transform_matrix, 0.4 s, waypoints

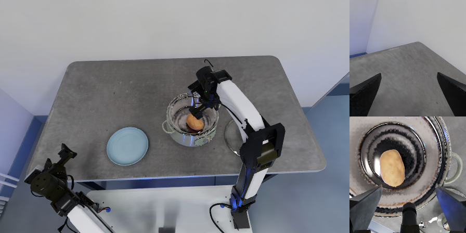R 362 -189 171, 16 2 -99, 58 -81 8, 84. L 198 423 152, 88 42 -23, 48 -75 46, 88. Camera -91 -46 867, 52 -1 -85, -4 -100 -1
right matrix: 0.798 0.581 0.162 0.362 0.586 -0.810 0.019 -0.189 0.142 0.080 -0.987 0.171; gripper: 0.084
left matrix: -0.023 0.478 0.878 0.198 0.511 -0.749 0.421 0.423 0.859 0.459 -0.227 0.152; gripper: 0.088

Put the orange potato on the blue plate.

right matrix: 0.673 0.740 0.006 0.366 0.740 -0.673 -0.001 -0.145 0.003 0.005 -1.000 0.162
left matrix: -0.026 0.487 0.873 0.198 0.508 -0.746 0.432 0.422 0.861 0.454 -0.228 0.153
